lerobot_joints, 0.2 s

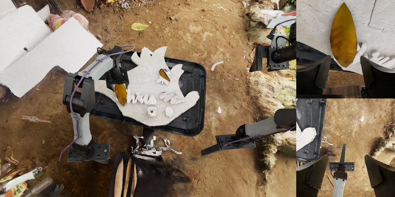R joints -12 86 109 -87 -6 -10, 274 -446 307, 45 1 -89, -1 -100 -2, 87. L joints -22 117 94 -62 3 -30, 340 231 75, 6 -8 -100, 13 -99 9, 71. Camera -137 146 910, 43 -8 -90, -8 -100 5
{"right_j1.pos": -12.2, "right_j2.pos": 86.1, "right_j3.pos": 109.3, "right_j4.pos": -87.4, "right_j5.pos": -6.2, "right_j6.pos": -9.7, "right_grip.pos": 100, "left_j1.pos": -22.3, "left_j2.pos": 117.1, "left_j3.pos": 93.6, "left_j4.pos": -61.7, "left_j5.pos": 2.8, "left_j6.pos": -30.2, "left_grip.pos": 81}

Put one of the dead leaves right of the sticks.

{"right_j1.pos": -12.2, "right_j2.pos": 86.1, "right_j3.pos": 109.3, "right_j4.pos": -87.4, "right_j5.pos": -6.2, "right_j6.pos": -9.7, "right_grip.pos": 100, "left_j1.pos": -22.3, "left_j2.pos": 117.8, "left_j3.pos": 93.3, "left_j4.pos": -61.1, "left_j5.pos": 2.9, "left_j6.pos": -30.2, "left_grip.pos": 87}
